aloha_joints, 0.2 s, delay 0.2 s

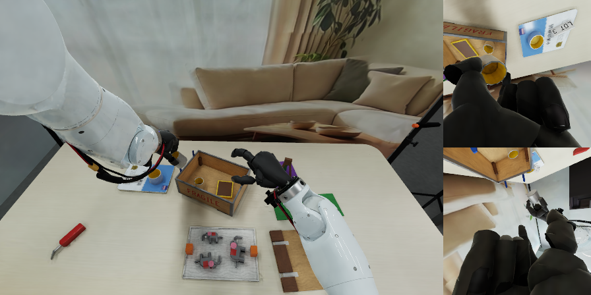R joints -90 -76 83 -95 -54 -38 -6, 470 -49 244, 8 97 -25, -90 -4 -43, 53, tips -20 -119 200, -16 -184 196, -20 -127 109, -5 -129 101, 11 -125 93. L joints -38 -97 92 -99 -80 -4 27, 538 160 211, -2 -38 -92, 91 37 -18, 42, tips -31 107 193, -30 159 187, -33 122 110, -15 126 104, -3 128 97. Camera 82 -11 704, 72 1 -70, 0 -100 -1
[-0.665, -1.694, 1.611, -1.724, -1.405, -0.071, 0.468, 0.44, -0.031, 0.107, 0.193, -0.030, 0.159, 0.187, -0.033, 0.122, 0.110, -0.015, 0.126, 0.104, -0.003, 0.128, 0.097, -1.568, -1.323, 1.442, -1.655, -0.942, -0.661, -0.105, 0.55, -0.020, -0.119, 0.200, -0.016, -0.184, 0.196, -0.020, -0.127, 0.109, -0.005, -0.129, 0.101, 0.011, -0.125, 0.093]

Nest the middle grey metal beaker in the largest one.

[-0.549, -1.785, 1.670, -1.536, -1.341, 0.107, 0.291, 0.27, -0.032, 0.108, 0.193, -0.030, 0.159, 0.188, -0.033, 0.122, 0.110, -0.015, 0.126, 0.104, -0.003, 0.128, 0.097, -1.565, -1.310, 1.429, -1.656, -0.933, -0.649, -0.114, 0.59, -0.019, -0.120, 0.200, -0.016, -0.183, 0.196, -0.020, -0.127, 0.109, -0.005, -0.129, 0.101, 0.011, -0.125, 0.092]
